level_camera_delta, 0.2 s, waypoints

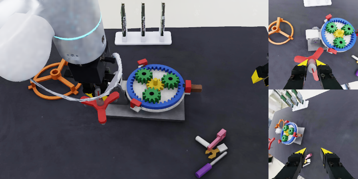R 318 517 476, -42 89 19, 91 40 12, 39. L -111 532 449, 3 99 16, 98 0 -18, 20. Camera 686, -2 75 66, 100 3 0

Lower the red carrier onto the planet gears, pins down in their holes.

R500500500500500500501 L549466530501513499480
